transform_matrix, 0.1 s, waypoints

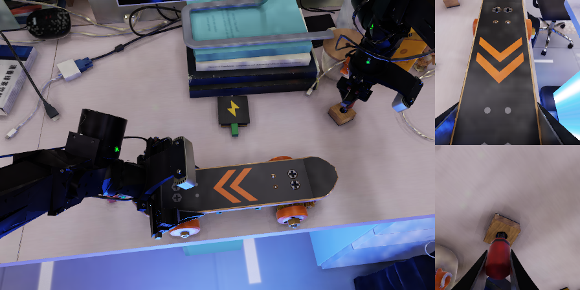R 462 -292 63, -2 0 -100, -75 66 1, 22. L 294 34 69, 0 -81 -58, -100 -1 1, 80. Camera 77 17 605, 49 -5 -87, -11 -99 0
right matrix: -0.657 -0.754 -0.017 0.462 -0.754 0.657 -0.003 -0.292 0.013 0.011 -1.000 0.063; gripper: 0.022
left matrix: 0.009 -1.000 0.002 0.294 -0.585 -0.007 -0.811 0.034 0.811 0.006 -0.585 0.069; gripper: 0.080

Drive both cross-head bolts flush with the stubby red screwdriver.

right matrix: -0.681 -0.733 -0.002 0.464 -0.733 0.681 0.005 -0.291 -0.002 0.005 -1.000 0.058; gripper: 0.000
left matrix: 0.012 -1.000 -0.001 0.294 -0.582 -0.007 -0.813 0.034 0.813 0.010 -0.582 0.069; gripper: 0.039
